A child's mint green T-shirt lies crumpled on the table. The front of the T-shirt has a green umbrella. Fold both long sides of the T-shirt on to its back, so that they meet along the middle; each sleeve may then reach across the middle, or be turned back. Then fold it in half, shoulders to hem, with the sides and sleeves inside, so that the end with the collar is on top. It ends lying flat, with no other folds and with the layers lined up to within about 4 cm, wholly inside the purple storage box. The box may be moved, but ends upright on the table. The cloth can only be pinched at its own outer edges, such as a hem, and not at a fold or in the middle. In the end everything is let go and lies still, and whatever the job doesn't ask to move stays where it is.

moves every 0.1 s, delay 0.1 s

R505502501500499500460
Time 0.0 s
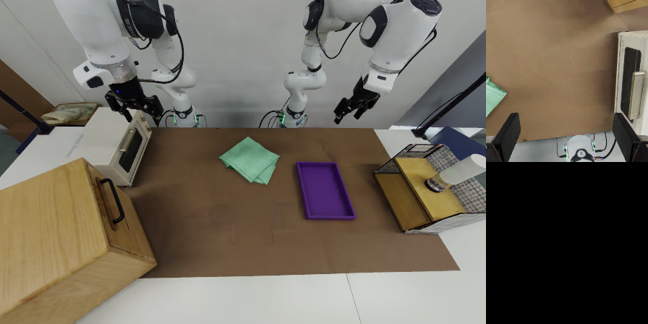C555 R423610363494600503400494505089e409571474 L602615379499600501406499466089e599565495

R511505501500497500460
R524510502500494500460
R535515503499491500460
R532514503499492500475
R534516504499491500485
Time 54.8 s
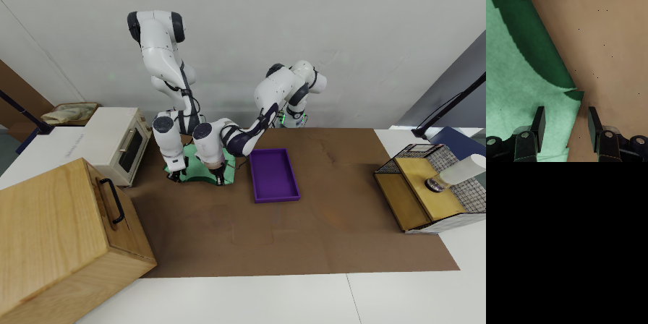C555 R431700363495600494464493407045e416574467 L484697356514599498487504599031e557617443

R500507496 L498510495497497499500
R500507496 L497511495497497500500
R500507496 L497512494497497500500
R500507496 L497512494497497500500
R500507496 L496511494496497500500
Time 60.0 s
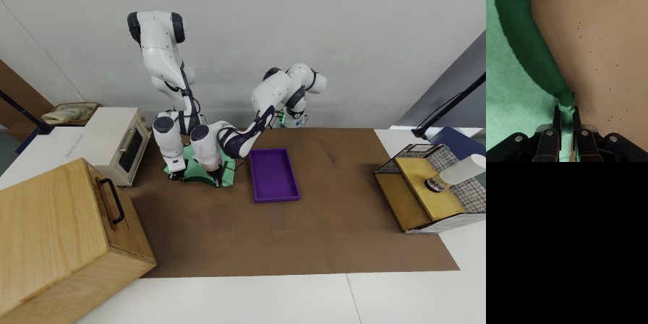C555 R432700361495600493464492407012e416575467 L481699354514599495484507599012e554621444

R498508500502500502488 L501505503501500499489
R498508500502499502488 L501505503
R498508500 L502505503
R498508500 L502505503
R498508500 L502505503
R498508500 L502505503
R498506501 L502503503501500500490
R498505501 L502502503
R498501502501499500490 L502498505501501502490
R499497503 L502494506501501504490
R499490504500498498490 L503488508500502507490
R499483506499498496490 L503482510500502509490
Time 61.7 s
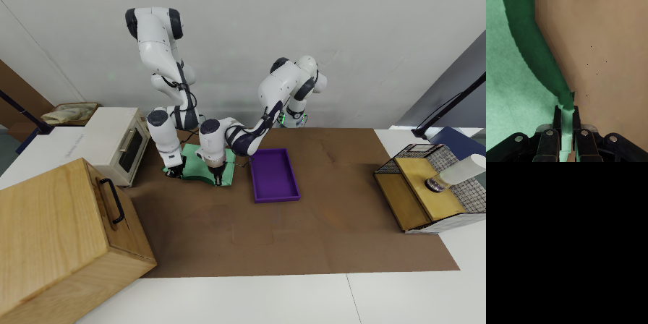C555 R432689362502599489466490407012e412571475 L480689355498600490485509598011e564604447

R509437531496493490490 L518435541497503511490
R509434535496492490490 L521433545497503511490
R510432538496492490490 L524433547496503510490
R511432541496492491490 L526433550496503508490
R512432543496492492490 L528433552496502506490
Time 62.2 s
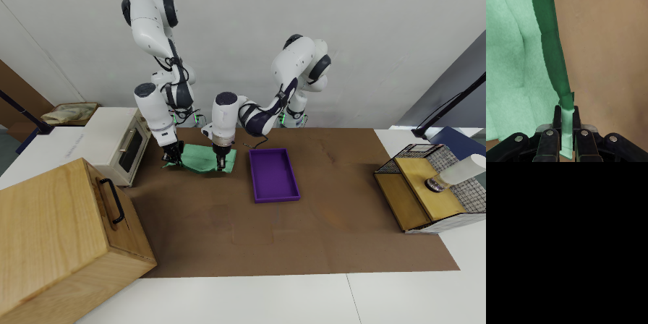C555 R434669369511598483470487405012e405567490 L482669364485598487484511598011e574587457

R513432545496491493490 L528433555495502504490
R513432546496491494490 L528434555495501503490
R513433547496491495490 L529435556494501503490
R513435547496491496490 L529437555494500502490
R513436548497491497490 L531439556494500501490
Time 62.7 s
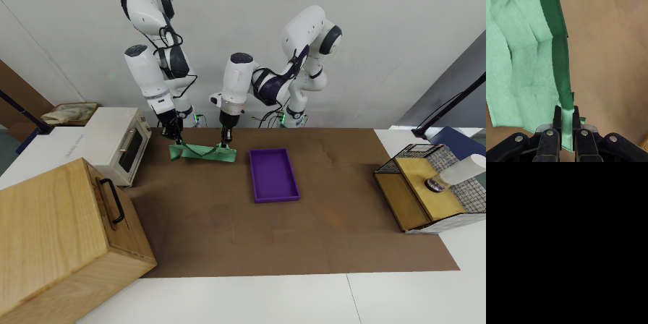C555 R440643382519596478477483404012e396568511 L487642380478596481482515597011e583572480

R513437548497492497490 L531440556494500500490
R513437547497492498490 L532442558495500499490
R514436546497492498490 L532442558496500499490
R515435545497493498490 L531443557496500499490
R515435545497494498490 L531443555496500499490
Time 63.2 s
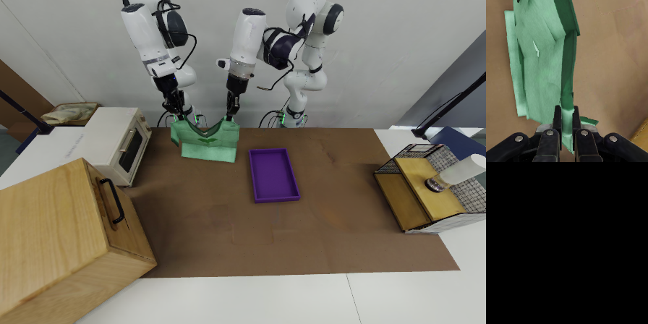C555 R444624395523594475484479404012e391571524 L492622395477594476480519596011e586566500

R515434544497494498490 L530443554495500499490
R515434544497495498490 L528443553496500499490
R515434543498495498490 L526444553496500499490
R514434542498495498490 L523444552496501500490
R513438539498495498490 L520445549497501500490
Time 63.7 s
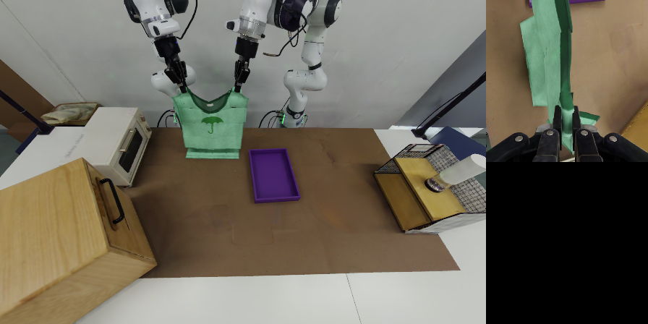C555 R450601409525592471489473404012e387575533 L500599410478593469478526594011e590566518

R513441537499496498490 L517448546498501500490
R512446534499496498490 L514453542498502501490
R511450531500497499490 L511458538
R510456528500497499490 L509465534500502501490
R508460525501497499490 L508469531500501500490
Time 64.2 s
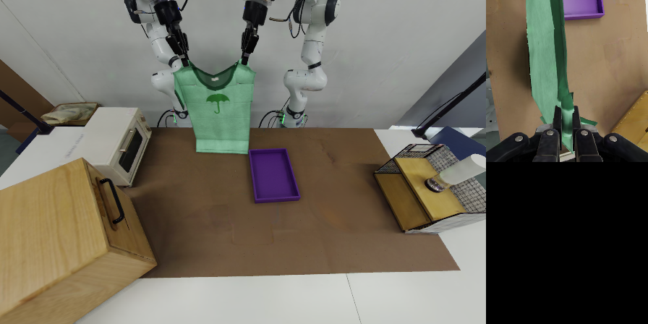C555 R454582420527591467492468406012e386576535 L506580422478591464477531592011e592568528

R507466522501497499490 L506475527
R506471519501497498490 L505479525
R506477515502498499490 L504485521
R505482513502498499490 L503489519501501500490
R504487510503498499490 L502494516
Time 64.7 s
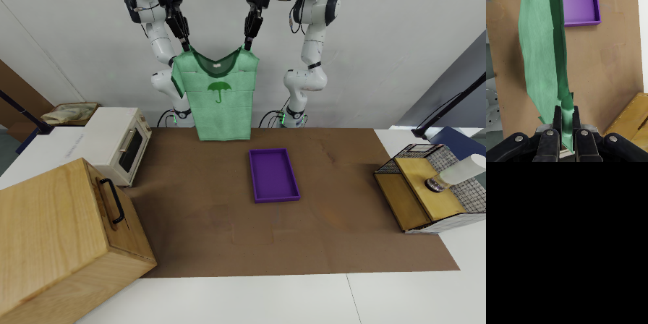C555 R455575423527590466493467406012e386576535 L507573426478591464478531592011e593568529

R503490509503498499490 L501497514
R503492508503498499490 L501500514
R502493508503498499490 L501500513
R502493508503498499490 L501500513
R502493509502498499490 L501500513
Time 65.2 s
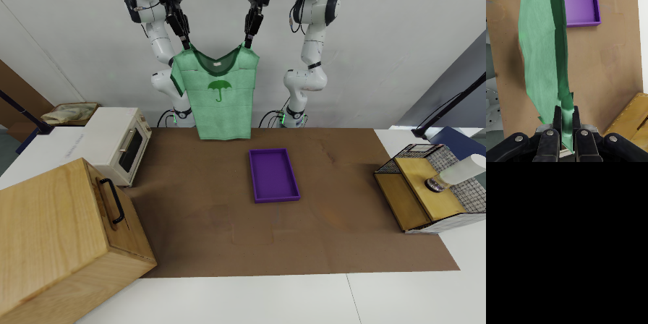C555 R455574424527590467493467406012e387576534 L508572427478591464478531592011e593568529

R502493507 L500500512
R501495504 L500500509
R500498502 L500501506
L500502502
L500502500
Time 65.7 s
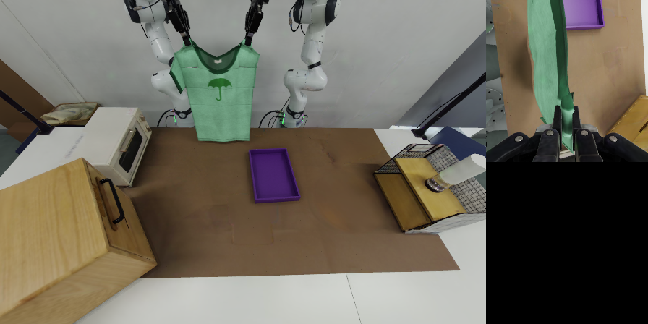C555 R456572426529590468494469405012e386575534 L508571430478591465479531593011e593569530

L500503498
L500503498
L500502498
hold
hold
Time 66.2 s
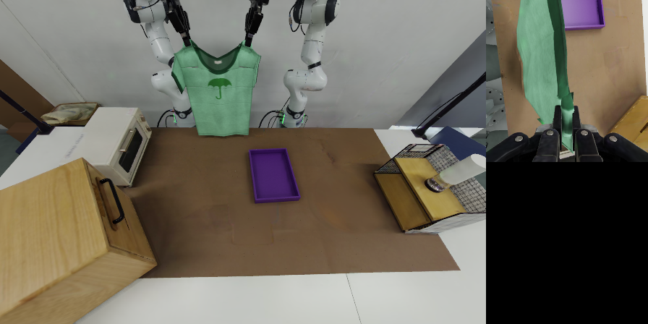C555 R456572426529590469494469405012e386575533 L508572430478591465479530593011e593569531

hold
hold
hold
hold
hold
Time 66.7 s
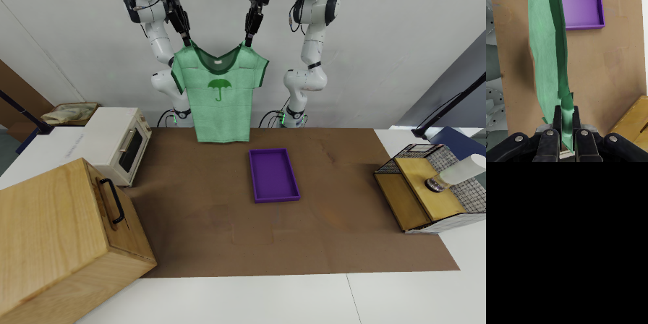C555 R456572426529590469494469405012e386575533 L508572430478591465479530593011e593569531

hold
hold
hold
hold
hold
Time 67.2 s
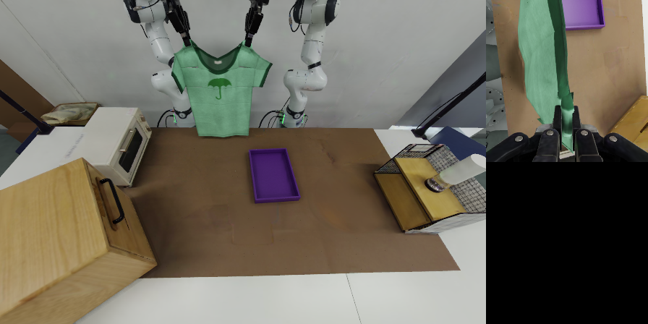C555 R456572426529590469494469405012e386575533 L508572430478591465479530593011e593569531

hold
hold
hold
hold
hold
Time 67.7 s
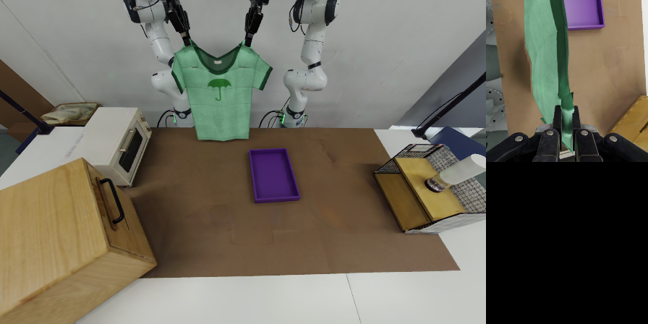C555 R456572426529590468494469405012e386575533 L508572430477591465478531593011e593569531

hold
hold
hold
hold
hold
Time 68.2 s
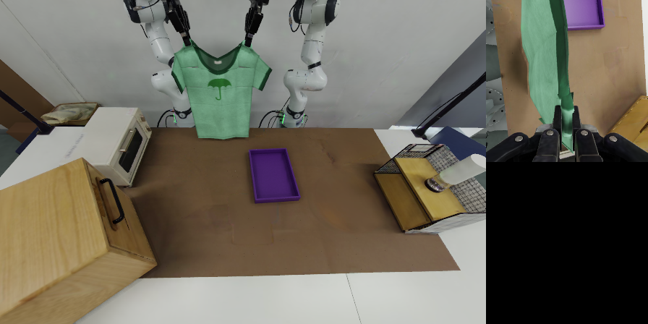C555 R456572426529590468494469405012e386575533 L508572430478591465478530593011e593569531

hold
hold
hold
hold
hold
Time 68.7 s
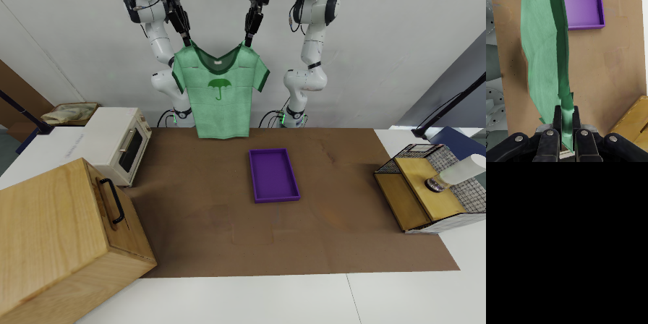C555 R456572426529591469494469405012e386575533 L508572430478591465478530593011e593569531

hold
hold
hold
hold
hold
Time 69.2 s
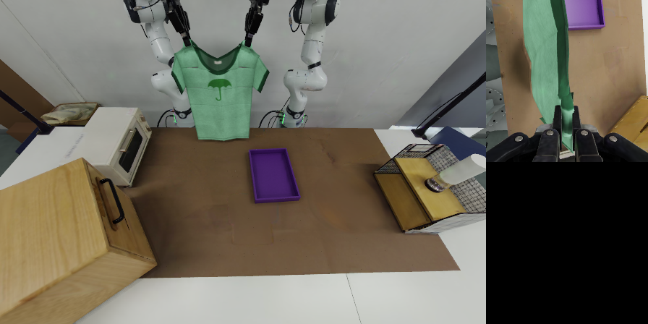C555 R456572426529590468494469405012e386575534 L508572430478591465478530593011e593569531

hold
hold
hold
hold
hold
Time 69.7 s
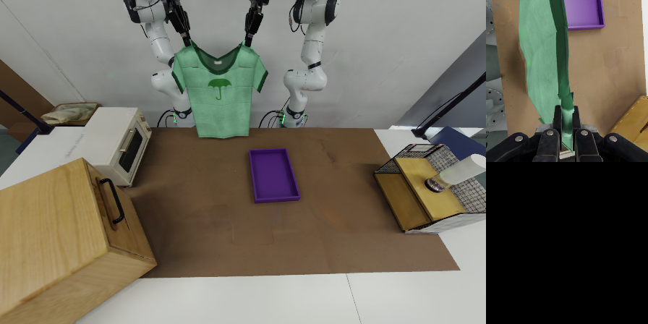C555 R456572426529590468494469405012e386575534 L508572430478591465478530593011e593569531

hold
hold
hold
hold
hold
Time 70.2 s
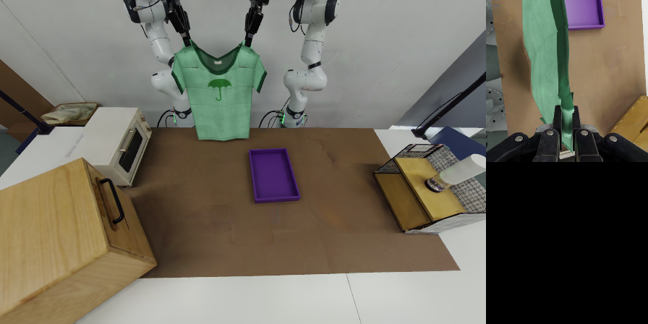C555 R456572426529590468494469405012e386575533 L508572430477591465479531593011e593569531

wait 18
R500500500501501500490 L501500501500498501490
R501500500 L502500501500496501490
R504500500503502500490 L504500503501492501490
R506500501505502500490 L506500504502488502490
R509500501507503500490 L509501506504482503490
R512499502508503499490 L511502508506478504490
R515497503509505499490 L515503510508472505490
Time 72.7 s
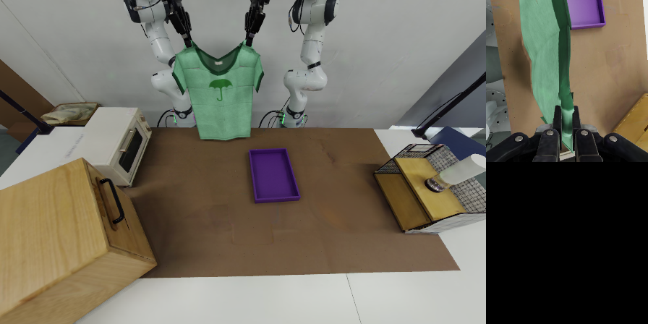C555 R457573426528591470491472405012e387575532 L509572429479591463466528590011e592569532

R517496504510506499490 L517503512509469507490
R520495504511508498490 L518502513510463509490
R522495504512509498490 L520502514511460510490
R524495504513511498490 L521502514512455511490
R525495504514512498490 L522501513513451512490
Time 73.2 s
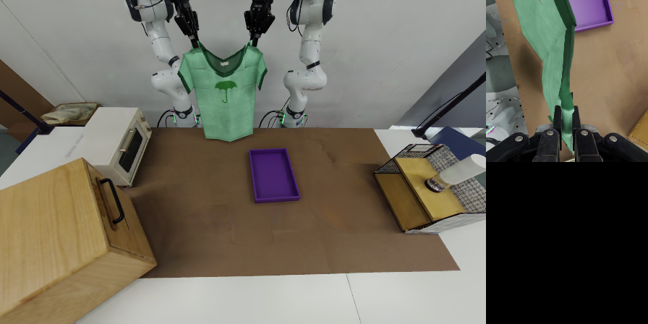C555 R464574427528593477479482404012e391572528 L514573432483592466428513569011e589571535

R527494505515514498490 L522500512513448513490
R527494504515515498490 L522499511513447514490
R528493504515517498490 L521498510513446515490
R527493504515519498490 L520497509513446515490
R527493504515520497490 L520496507512445514490
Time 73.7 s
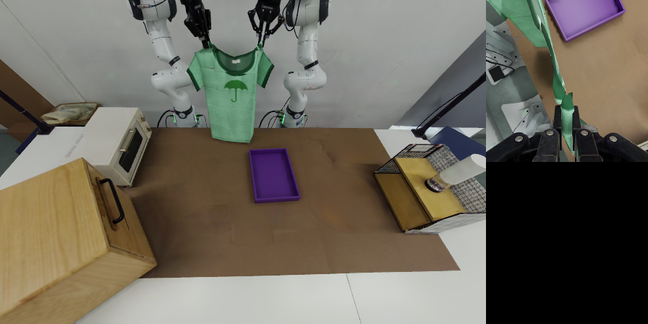C555 R475574429528595487456500410012e398569521 L522573433487595471401487504011e584573538

R527493504515521497490 L519496506512445513490
R527493504516524497490 L519495504511445512490
R527493504517525496490 L519495503511445511490
R529493503517528495490 L519495501510446510490
R529493503517530494490 L519495500509446509490
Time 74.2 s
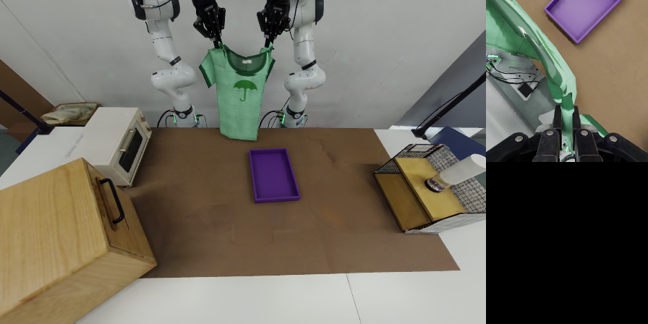C555 R484574429530595493432516428012e402568516 L528573432490596474420476445011e578574537

R530494503516534493490 L520495499507449508490
R531494502514536492490 L521494499506451507490
R533494500512540491490 L522494500505455505490
R533495499510542491490 L523495500504459504490
R533498499509545491490 L523495500503464503490
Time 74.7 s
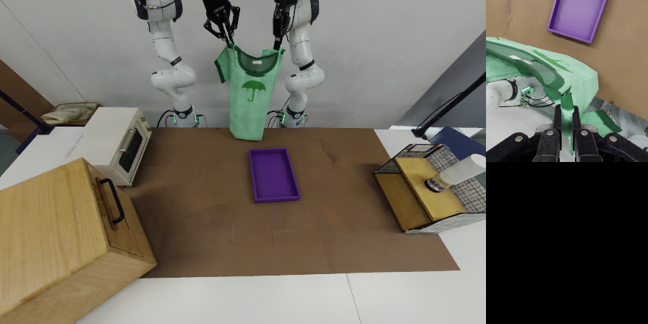C555 R498572428537592491409534477012e407568516 L537573428496597476471476408011e571575535

R532501499508548491490 L524496499503468503490
R531502499506550491490 L524496499502473502490
R529502498504552492490 L525496499502477501490
R526503495503554494490 L526497500502482500490
R525503492502554495490 L527497501502485500490
